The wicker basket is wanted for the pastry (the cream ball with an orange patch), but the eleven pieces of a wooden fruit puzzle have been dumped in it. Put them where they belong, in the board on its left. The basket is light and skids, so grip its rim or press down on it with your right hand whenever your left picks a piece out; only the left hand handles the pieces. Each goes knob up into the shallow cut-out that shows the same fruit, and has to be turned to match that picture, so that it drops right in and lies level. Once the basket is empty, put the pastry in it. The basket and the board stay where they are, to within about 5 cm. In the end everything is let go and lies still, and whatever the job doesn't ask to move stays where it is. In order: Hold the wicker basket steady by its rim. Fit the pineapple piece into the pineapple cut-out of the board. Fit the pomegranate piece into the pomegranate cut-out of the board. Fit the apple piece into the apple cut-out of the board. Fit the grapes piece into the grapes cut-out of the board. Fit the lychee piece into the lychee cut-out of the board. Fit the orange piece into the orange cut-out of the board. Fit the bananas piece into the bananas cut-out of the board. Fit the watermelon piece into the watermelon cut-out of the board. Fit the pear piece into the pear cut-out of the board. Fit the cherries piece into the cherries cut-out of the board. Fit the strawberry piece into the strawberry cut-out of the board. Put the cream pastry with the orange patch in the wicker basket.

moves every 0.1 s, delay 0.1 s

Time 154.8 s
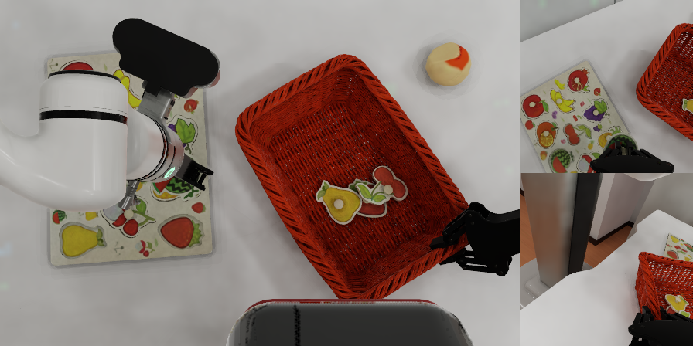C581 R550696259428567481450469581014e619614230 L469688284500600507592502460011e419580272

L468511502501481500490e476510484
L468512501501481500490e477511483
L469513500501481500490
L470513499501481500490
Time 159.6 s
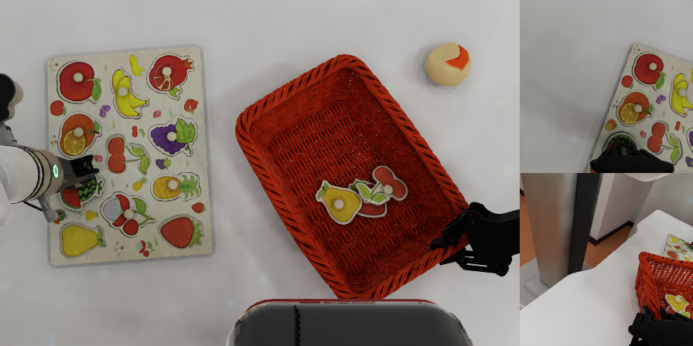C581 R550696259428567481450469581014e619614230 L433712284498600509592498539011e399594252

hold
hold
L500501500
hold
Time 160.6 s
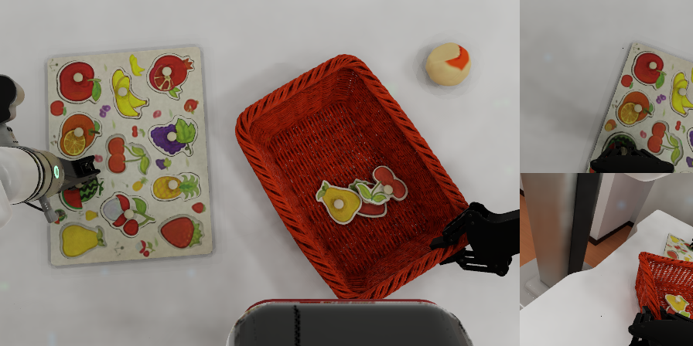C581 R550696259428567481450469581014e619614230 L434713284499600509592497538020e399595252

L498500500
hold
hold
L499494500
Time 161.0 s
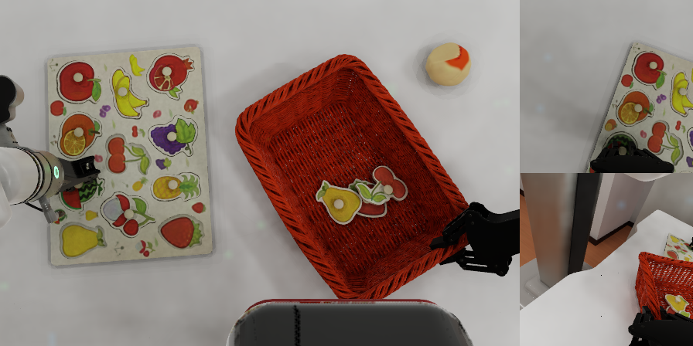C581 R550696259428567481450469581014e619614230 L434713284499600509592497538020e399594252

L499488500
L506478501500497499500
L511471503500494498500
L523468501500489498500
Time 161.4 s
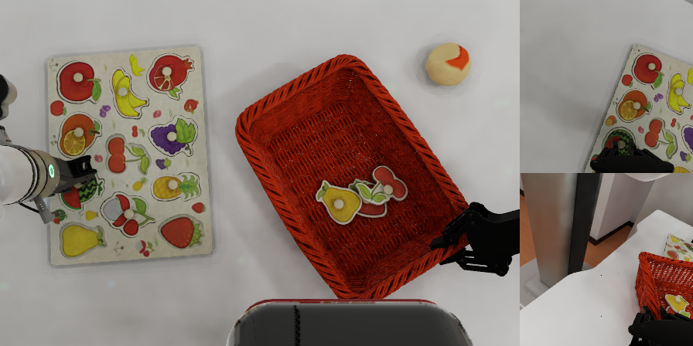C581 R550696259428567481450469581014e619614230 L435705283500600508590497543020e399591253

L531467500500485497500
L537473499500488497500
L534480498500489498500
L535483497500490497500
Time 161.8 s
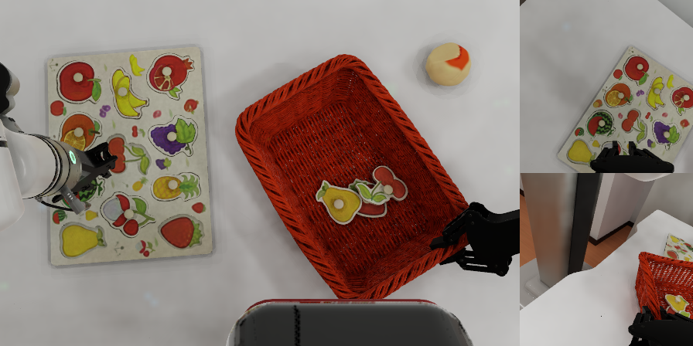C581 R550696259428567481450469581014e619614230 L447694283501600508579495561020e402588258

L537485497500490497500
L537487497499489497500
L538487497499490497500
L538488496499490497500
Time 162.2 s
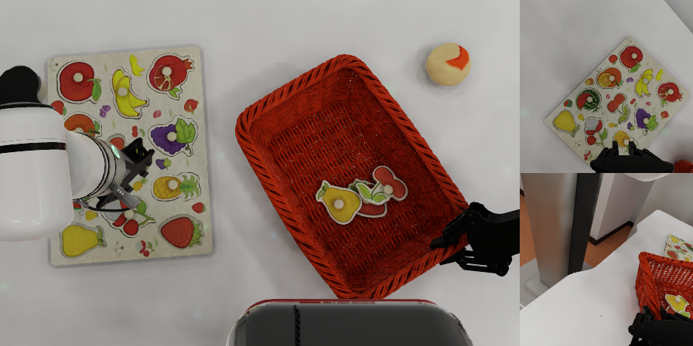C581 R550696259428567481450469581014e619614230 L461689281503600507566493575020e410591265

L540489496499491497500
L540491496499491497500
L539492496500490497500e530513515
L540493495499489497500e532514513
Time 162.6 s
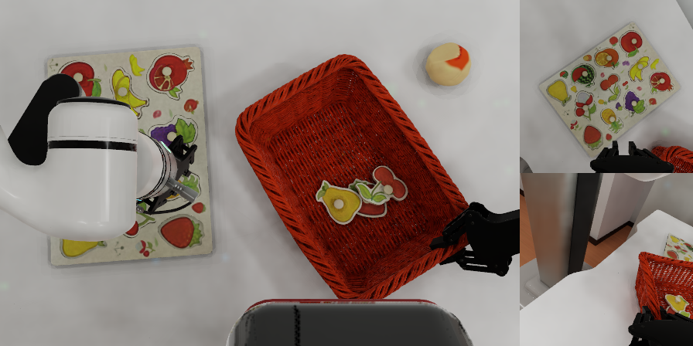C581 R550696259428567481450469581014e619614230 L475685280505600507552491585020e421594272

L539494495499490497500
L540496495499490497500
L540497494498490497500
L541497494498490497500
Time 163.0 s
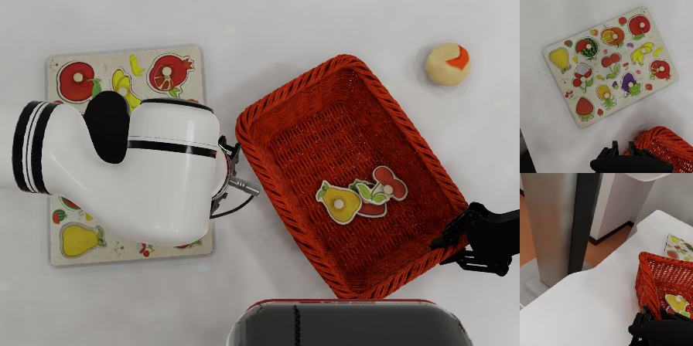C581 R550696259428567481450469581014e619614230 L489683279507599507536491593020e434598276

L540500494498490497500
L540503494499490497500
L539504494499490497500
L539509494498490497500
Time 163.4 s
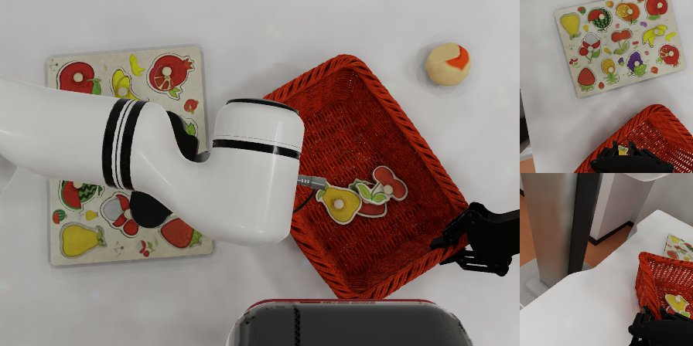C581 R550696259428567481450469581014e619614230 L504684277510599506519492598020e447602277

L537513495498489497500e530518493
L534514495498491497500e526517492
L522509494499495498500
L515511496499496498500
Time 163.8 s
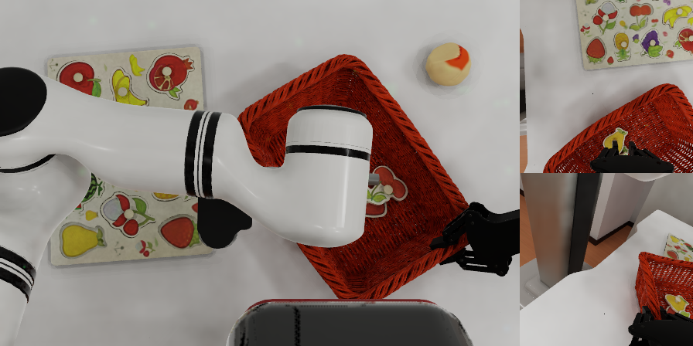C581 R550696259428567481450469581014e619614230 L515689276511599505505494600020e457607275

L511514498499497498500
L510514498499497499500
L509512498499497499500
L508510498
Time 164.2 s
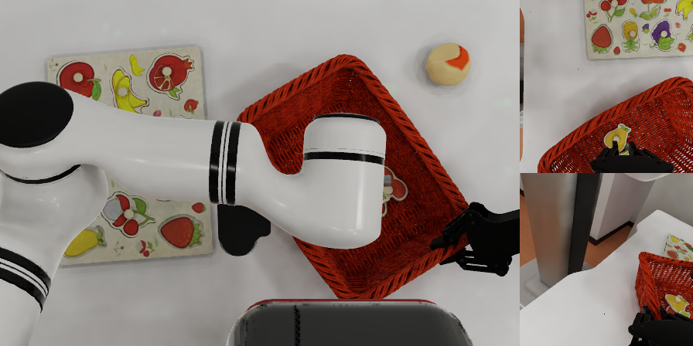C581 R550696259428567481450469581014e619614230 L518695276512599505500495600020e460609273

L506507498500498499500e503496501
L505506498e503494502
L506505500500499499500
L505505501
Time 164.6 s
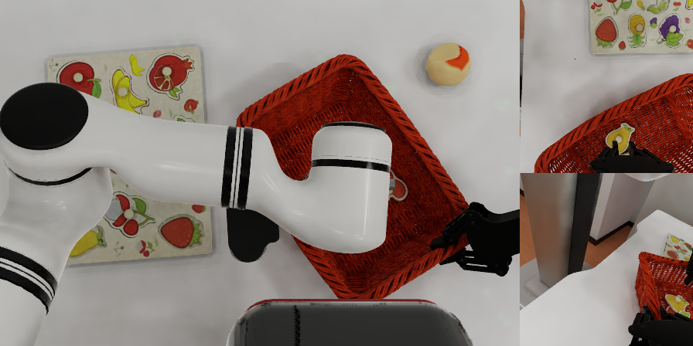C581 R550696259428567481450469581014e619614230 L519698275512599505498495600020e461609273

L506506499500499499500
L505504499
L504501498e501496502
L502500499e500496502
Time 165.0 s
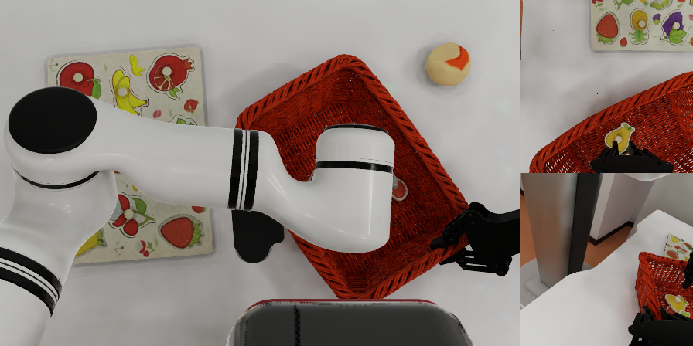C581 R550696259428567481450469581014e619614230 L520699275512599505497495600020e462609273

L502499501
L502499501
L502499500
L502499500
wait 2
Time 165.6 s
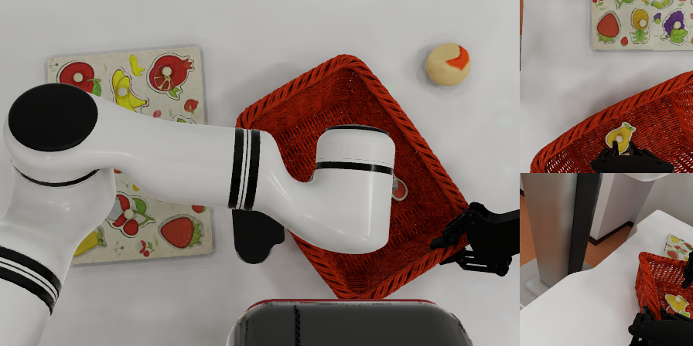C581 R550696259428567481450469581014e619614230 L521699275513599505497495600020e462609273

L501503500
L501505500500500499500
L501507499
L500508499
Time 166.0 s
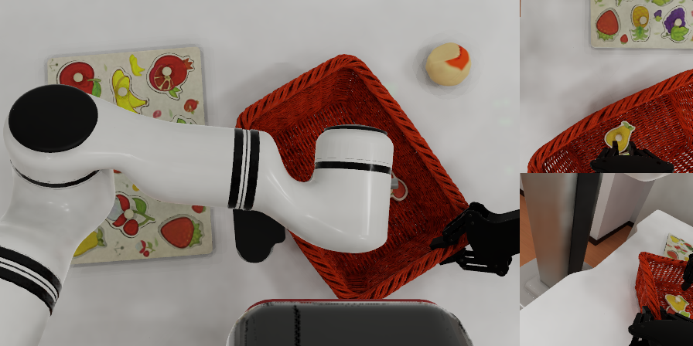C581 R550696259428567481450469581014e619614230 L521700276514599506497495600020e462609273

L500508499499500499500
L500507498e499496502
L500507499e501494503
L501505501
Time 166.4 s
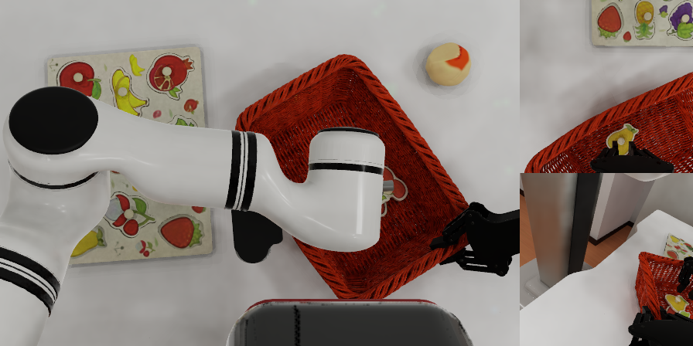C581 R550696259428567481450469581014e619614230 L521703275515599505496496600020e462609273

L501506500
L501508499
L501508498500501499500
L500506498
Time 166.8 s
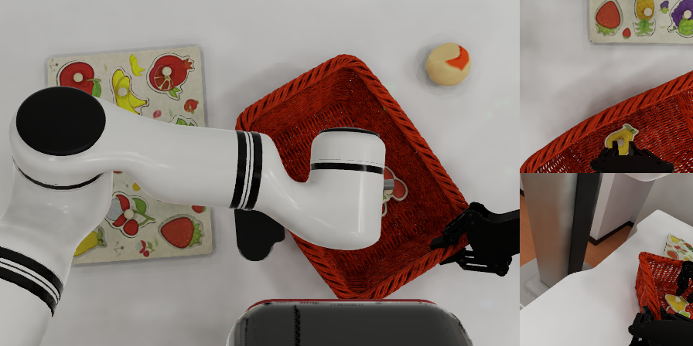C581 R550696259428567481450469581014e619614230 L522706276515599505497495600020e463609273

L500506498e501497501
L500507499e504496502
L501506501
L501505501
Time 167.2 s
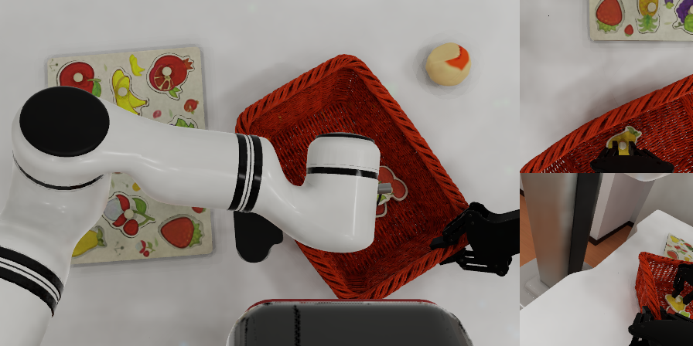C581 R550696259428567481450469581014e619614230 L522708276516599505497495600020e463609273

L501505499
L501505498
L500504498500500500493
L500504498500500500493e503495502
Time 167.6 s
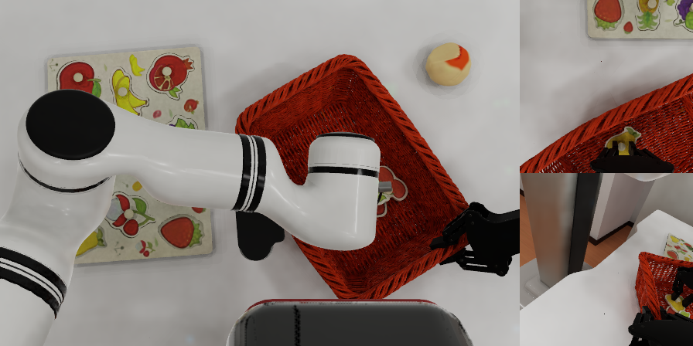C581 R550696259428567481450469581014e619614230 L523710276516599505497495600018e464609273

L500503498499500500489e503495502
L501500501500500500491
L499500501500500500492
L500500500500500500495
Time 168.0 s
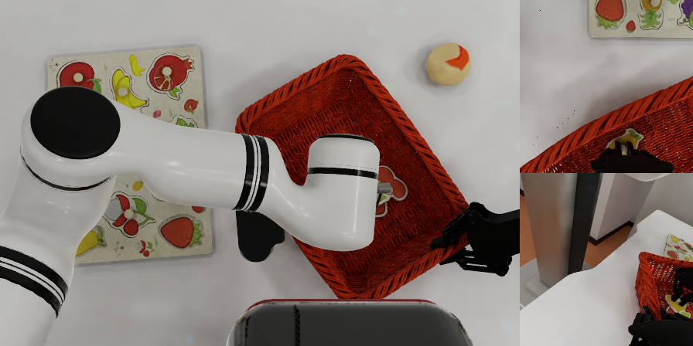C581 R550696259428567481450469581014e619614230 L523710276516599505497496600012e464608273

L499500500500500500495
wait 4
L500498500
L500496500
L500490500
L501485500
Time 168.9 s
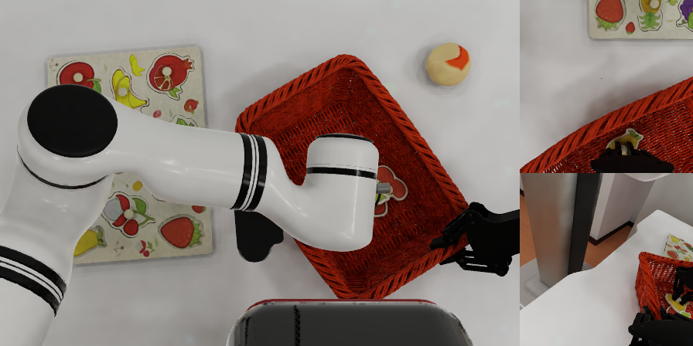C581 R550696259428567481450469581014e619614230 L522709275516599505496496600012e464607274

L500481501501503501490
L499479502501506501490
L497476503502512501490
L494474503502515502490
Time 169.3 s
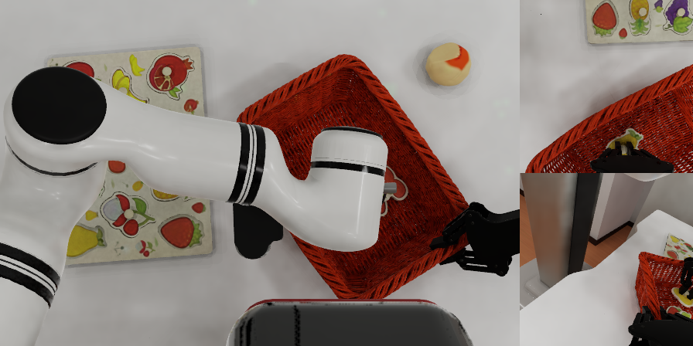C581 R550696259428567481450469581014e619614230 L522701275515599504506495600012e462602276

L490473504502517502490
L488472505503518502490
L482474506503518502490
L479477506503519502490
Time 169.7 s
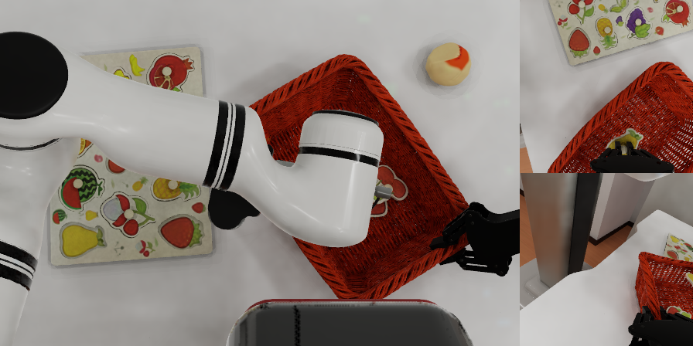C581 R550696259428567481450469581014e619614230 L517690276514599503533493594012e458594279

L474481507502518502490
L473484506502518502490
L471489506502517502490
L470492505502518502490
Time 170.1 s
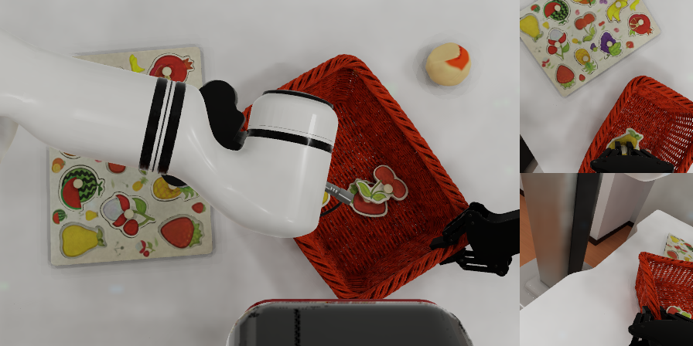C581 R550696259428567481450469581014e619614230 L507684277512599503559491581012e448588280

L468495504502518502490
L469497503501518502490
L468499503501517502490
L469500502501517501490e468499492
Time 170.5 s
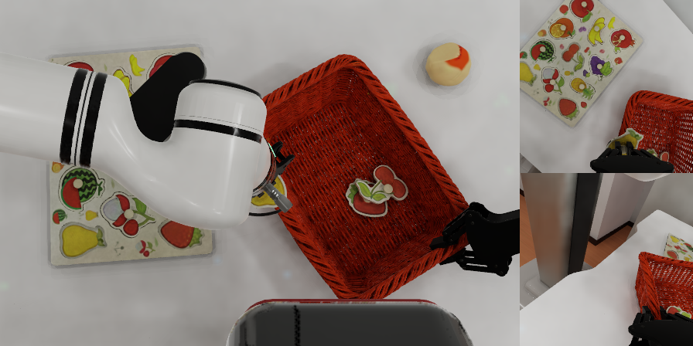C581 R550696259428567481450469581014e619614230 L494682278509600502579492561012e437584279

L468502500501518501490e468501490
L468504500501517501490
L469505499501518502490
L469506499502518502490
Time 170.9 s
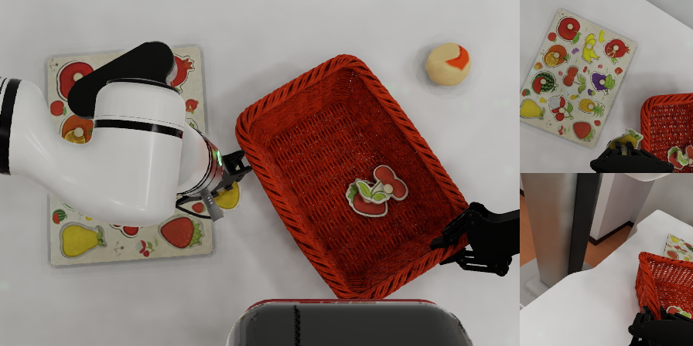C581 R550696259428567481450469581014e619614230 L481684278507600500593493536012e425583275

L470507497501518501490
L470507496501517501490
L471508496501517501490
L471509495500518501490
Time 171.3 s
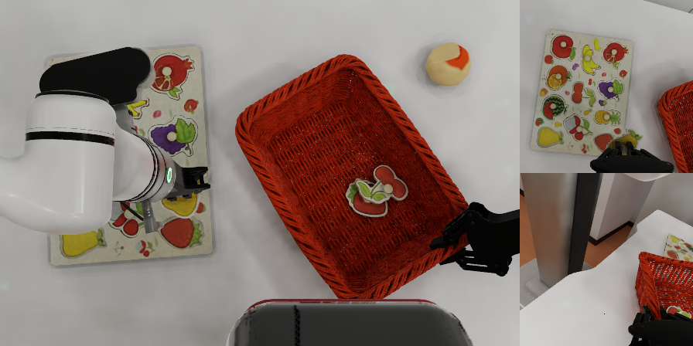C581 R550696259428567481450469581014e619614230 L469687276506600500600494508012e415581270

L471510495500518501490
L471510494501518501490
L472511493501518501490
L473512493500518501490
